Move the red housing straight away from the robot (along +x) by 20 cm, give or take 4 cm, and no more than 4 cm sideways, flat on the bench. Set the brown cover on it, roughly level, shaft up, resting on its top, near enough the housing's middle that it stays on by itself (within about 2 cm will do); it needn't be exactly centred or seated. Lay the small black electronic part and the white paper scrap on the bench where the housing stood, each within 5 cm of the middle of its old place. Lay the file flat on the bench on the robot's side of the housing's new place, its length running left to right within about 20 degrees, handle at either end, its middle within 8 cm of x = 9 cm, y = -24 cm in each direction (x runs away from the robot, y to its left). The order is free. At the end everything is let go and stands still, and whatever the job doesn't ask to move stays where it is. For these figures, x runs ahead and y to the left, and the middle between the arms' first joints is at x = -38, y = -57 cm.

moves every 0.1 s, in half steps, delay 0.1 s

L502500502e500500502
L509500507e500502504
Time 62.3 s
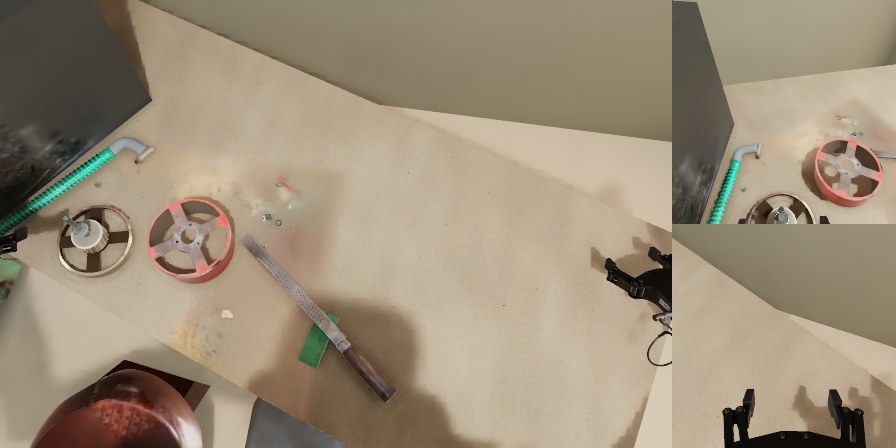C570 R622709311478556580597501525071e593697197 L383681318549560564579500439071e377658203

L522502516502502498500e499504510
L537500524504504496500e499504514
L547500531506506495500e498504518
L558500538506508497500e498504524
L566500542506508495500e499506528
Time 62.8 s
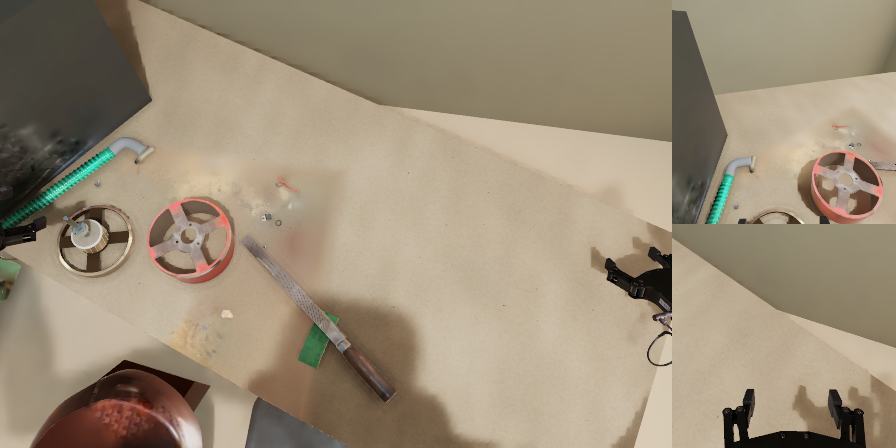C570 R622709311478556580597501525071e593697197 L390682323552557564578499437071e377659206

L577496545507508493500e499506530
L583496544507508493500e499504532
L591494543506508495500e497500534
L597494541506508495500e498498538
L600494538506508495500e498496538
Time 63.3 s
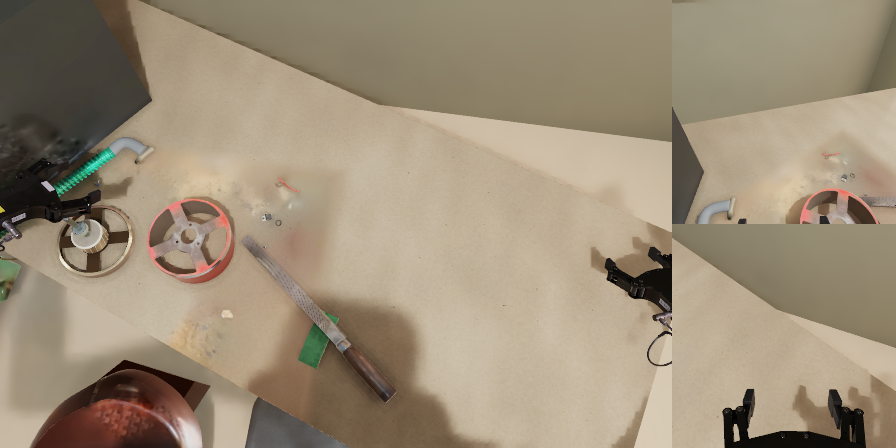C570 R622709311478556580597501525071e593697197 L410682334558551564574499433071e377659214

L600494532504508496500e498494540
L599494528504508496500e498490540
L597498522502506498500e498486538
L592502517e498482536
L587504509498502500500e497480534
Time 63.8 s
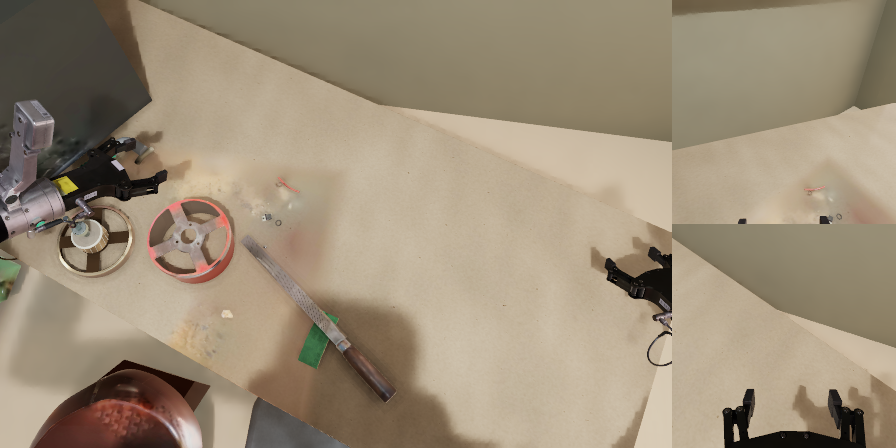C570 R622709311478556580597501525071e593697197 L434681342563547562571498430071e376657223

L579510504496500500500e497476532
L566516499494498503500e497474528
L556520494494498505500e498472524
L543524490493496507500e498470520
L531530487491492509500e498468516
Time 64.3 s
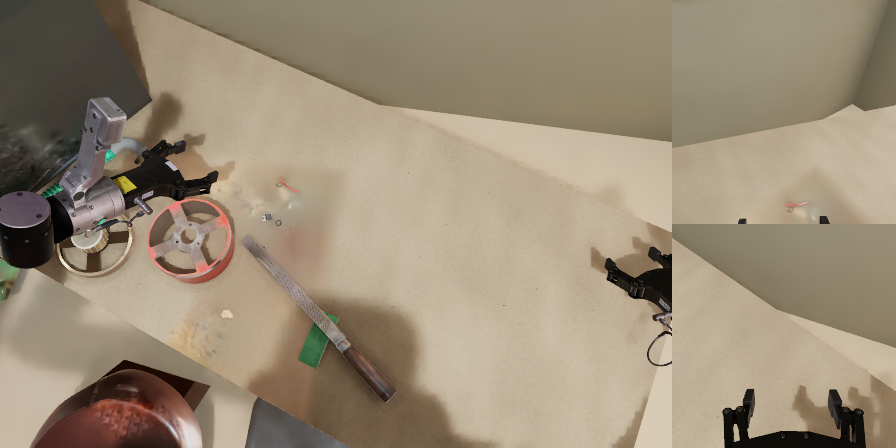C570 R622709311478556580597501525071e593697197 L451686342561550561573495432071e376651230

L518534482489490509500e497468512
L508538479489488509500e497470508
L496542476489486511500e496470504
L489542473487486511500e496472500
L481542472487484511500e496472498
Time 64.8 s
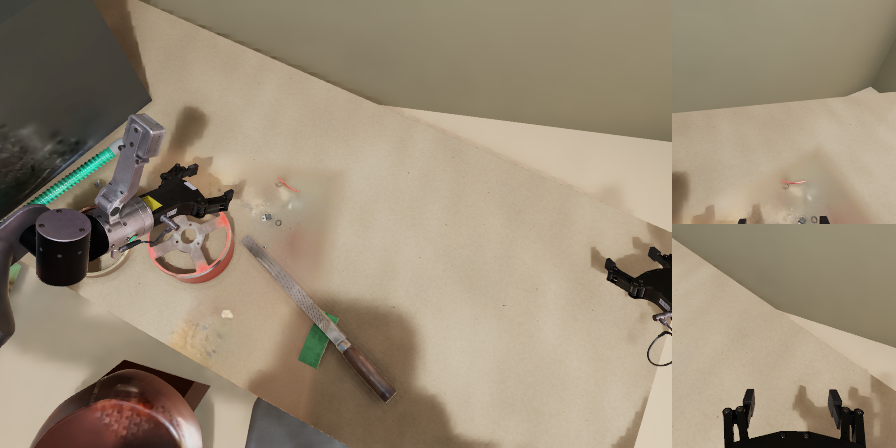C570 R622709311478556580597501525071e593697197 L453696337549561562581494441071e375644232

L473542471487484511500e495474494
L467540467489484511500e497476490
L463538468489484511500e497480488
L464538465487484511500e497482488
L464536463487484509500e497486488
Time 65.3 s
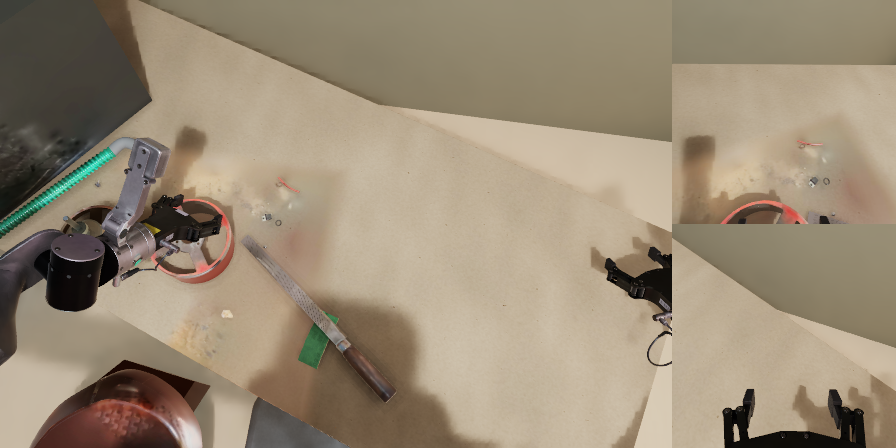C570 R622709311478556580597501525071e593697197 L445707330533572560589497455071e374638231

L466532465489484507500e497486488
L467528467489486507500e497488488
L473524469491488507500e499492490
L475522470493490507500e499494490
L481518476492492505500e499496492
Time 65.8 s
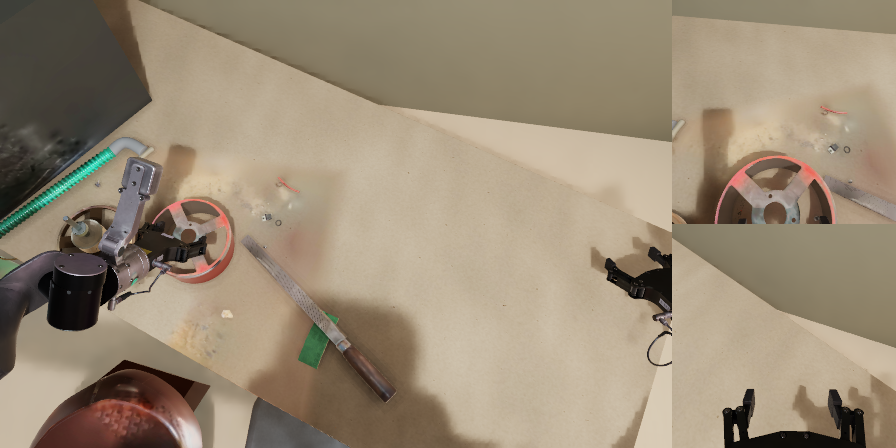C570 R622709311478556580597501525071e593697197 L437714322521580557594499466071e373636228

L486512483494494503500e499498494
L493506491e500500496
L496502496e500502496
hold
hold
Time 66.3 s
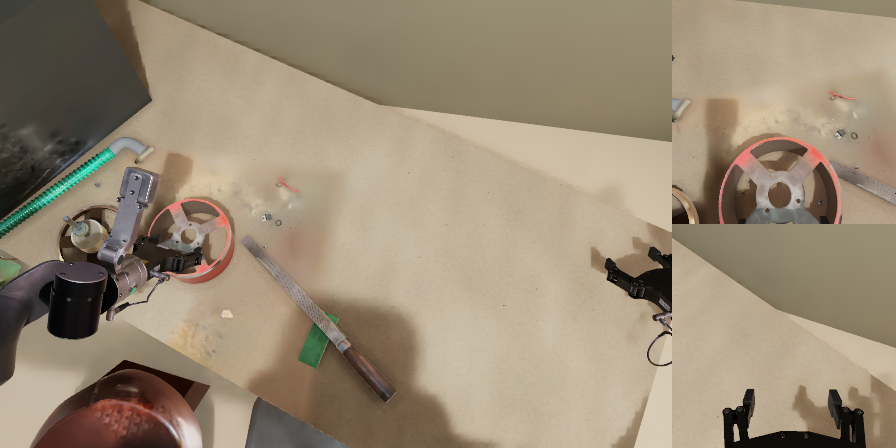C570 R622709311478556580597501525071e593697197 L435717318518582554595499470071e373635227

hold
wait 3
L503510508
L504520518500498500500
L507534527500496500500
L509544533
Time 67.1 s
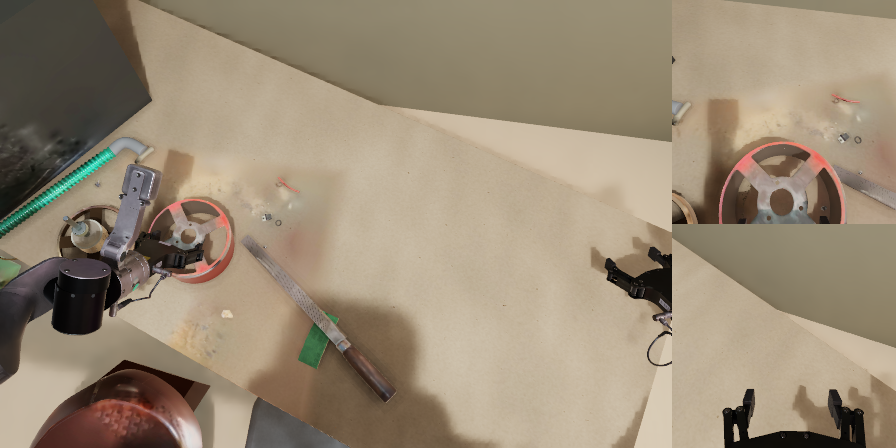C570 R622709311478556580597501525071e593697197 L435719321517582555596500470071e374637229

L511544527498498500500
L508542519
L505536514
L505532512
L505520506500500500460
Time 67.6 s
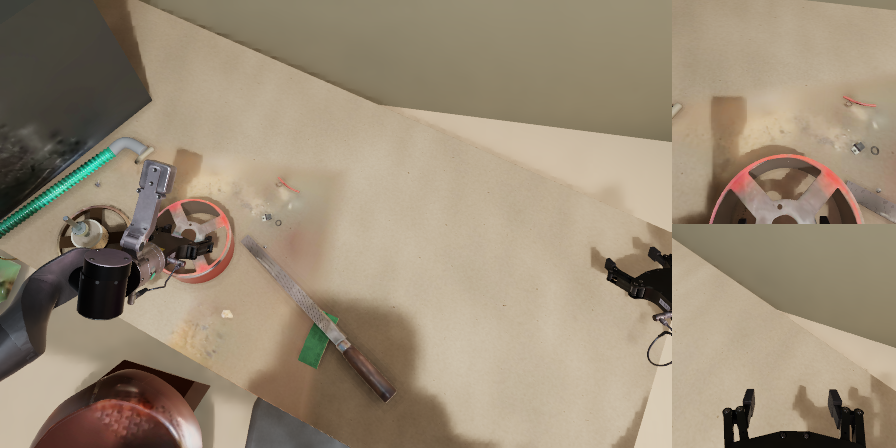C570 R622709311478556580597501525071e593697197 L437727327516582555596500472071e376643236

L502516498498500500460
L500504498500498500460
L500506498498500500460
L500506498498500500460
L500506498498500500460
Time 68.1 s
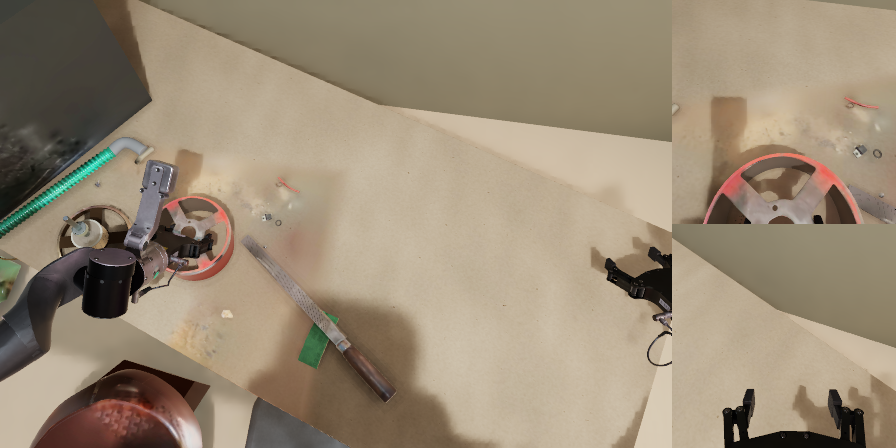C570 R622709311478556580597501525071e593697197 L437729328516581556596500472059e376644237

L500506496
L500506496
L500494498
L500484498
L502466498
L502450504
L503450510
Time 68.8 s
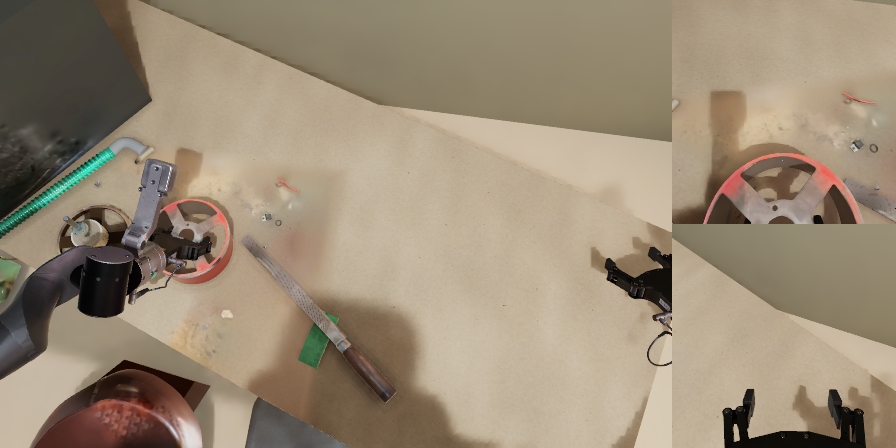C570 R622709311478556580597501525071e593697197 L437726326516583553596500472059e376643237

L501460508
L501476506
L501486506
L501492506
L503494506
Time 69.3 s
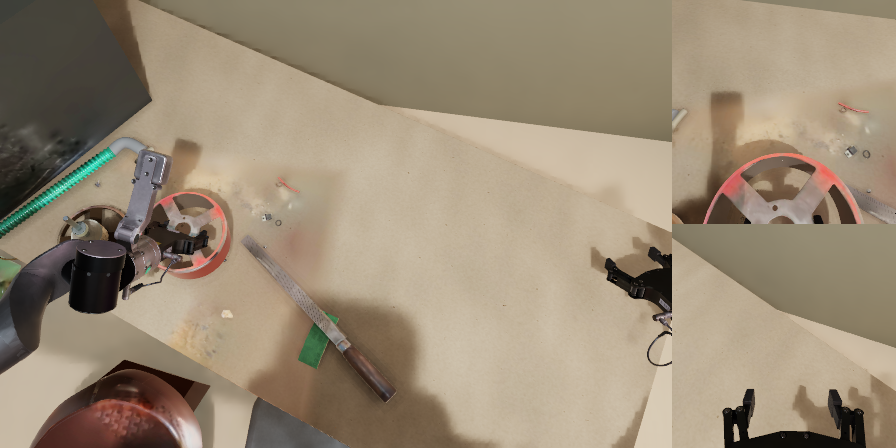C570 R622709311478556580597501525071e593697197 L437721327516583554596500472059e376642236

L503494506
L503492506
L501492506
L503494506
L503494506
L503492506
L503492506
L503494506
L503494506
L505492526
L509492545
L514490583
L519490609504502498490
L523486632
L524486640
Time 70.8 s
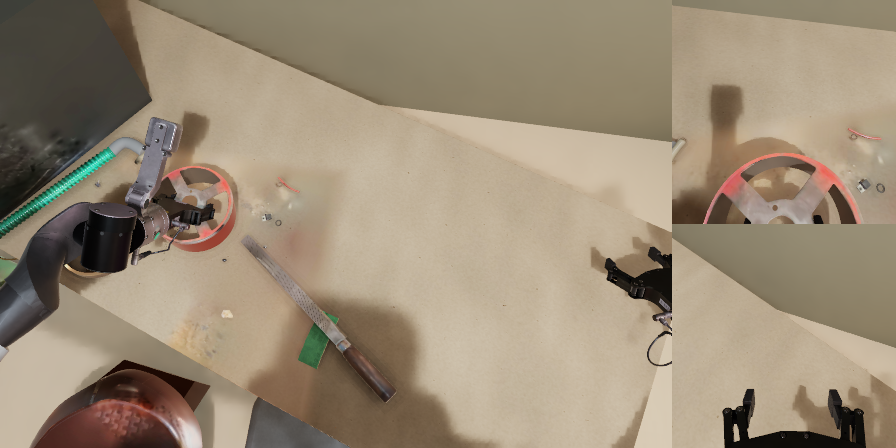C570 R622709311478556580597501525071e593697197 L439721343516583554596500471059e381648246

L526484642504502498490
L524484640
L520508619
L518530597
L513542553
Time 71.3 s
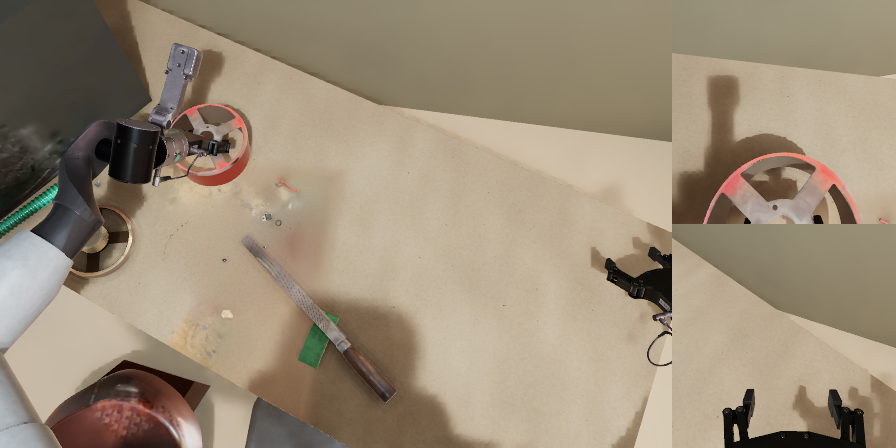C570 R622709311478556580597501525071e593697197 L443722374517582555595500470059e397655267

L506538523
L503524506
L502514502
L504506502
L504506500
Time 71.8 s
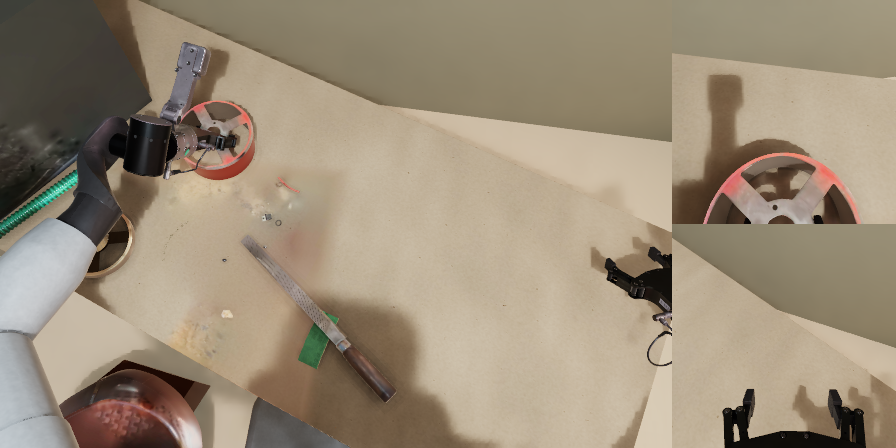C570 R622709311478556580597501525071e593697197 L444729379517582555595500470059e403657271

L504506500
L504506500
L504506498
L504506498
L504506498
L504506498
L504506498
L504506498
L504506498
L504506498
L502506498
L502506496
L502506496
L502504496498502500514
L502504496498502500513
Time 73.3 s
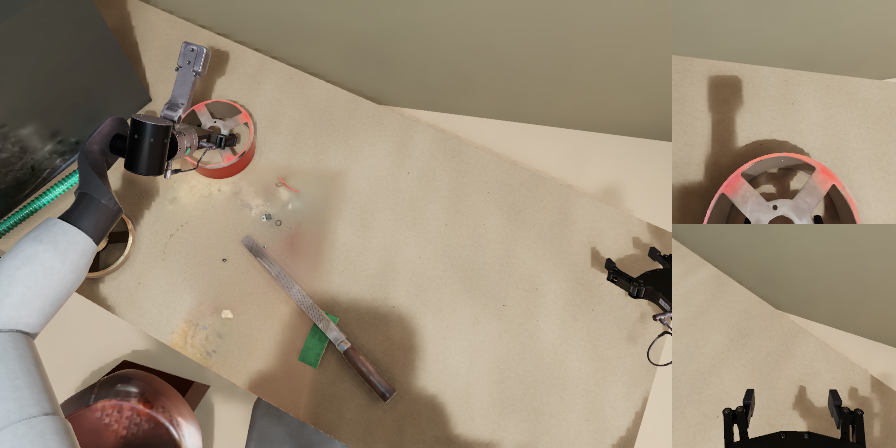C570 R622709311478556580597501525071e593697197 L444729379517581556595500470059e404657271

L502504496498500500511
hold
L499484494
L497466490
L481440474
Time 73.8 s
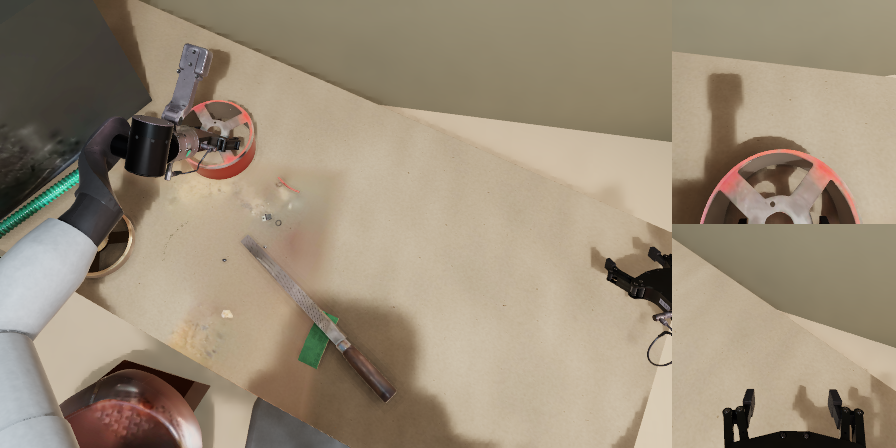C570 R622709311478556580597501525071e593697197 L445728378517582554595500470070e402657270

L464424463
L442420447
L433420436504496500500
L422434425506486501494
L421448417506480501494
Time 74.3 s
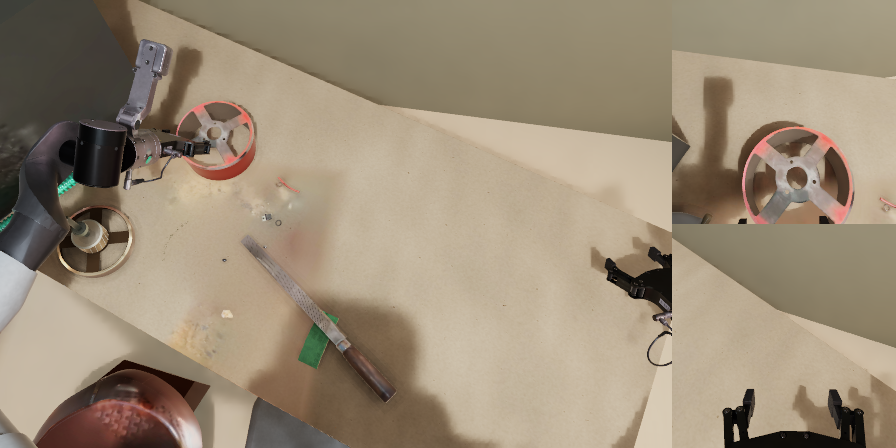C570 R622709311478556580597501525071e593697197 L433711365516581556596500473070e388650258

L419466412508474501488
L415470412510468501491
L416478406508466501486
L418478406508466501490
L418484406508468501486
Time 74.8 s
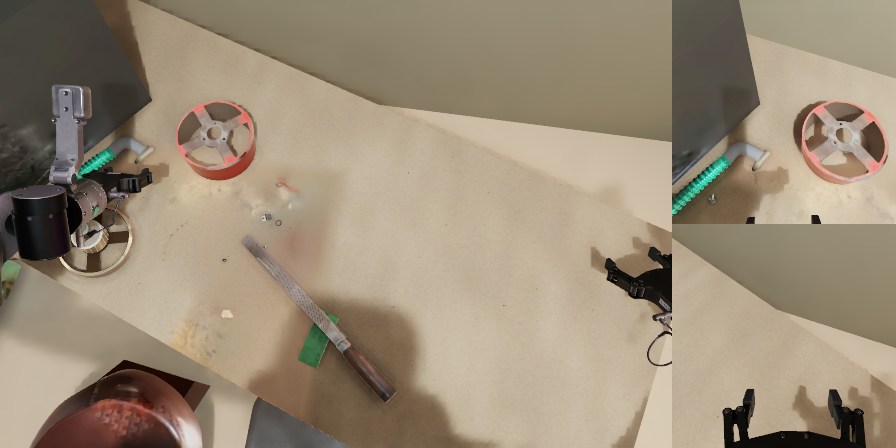C570 R622709311478556580597501525071e593697197 L413703344500577564600500499053e375639234

L416490404508468501491
L423506411504476502492
L432520420502486502500
L454522444500494500500
L468520461
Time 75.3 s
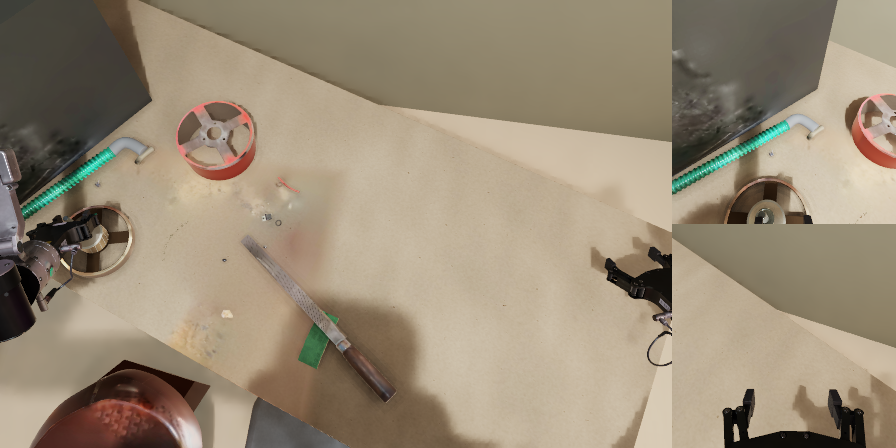C570 R622709311478556580597501525071e593697197 L395703324487573567598500520040e373624213

L486510481
L493504491
hold
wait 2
L495508513
L492518525
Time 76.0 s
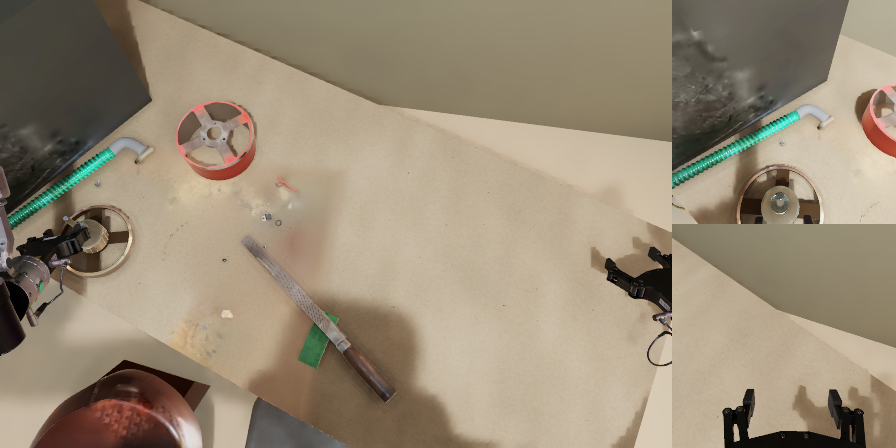C570 R622709311478556580597501525071e593697197 L392705321486573567598500520039e374622211

L489534535
L492544537
L493540531
L496534524
L497520514500500500461
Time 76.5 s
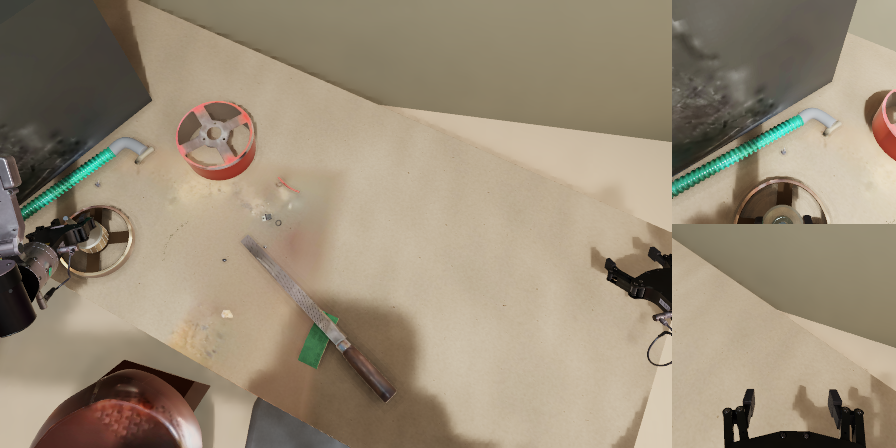C570 R622709311478556580597501525071e593697197 L390713328486573567598500520039e373627218

L498510504500500500461
L498502502500500500474
L500500502500500500491
L500500502500500500491
L500500502500500500491
L500488502
L500476502
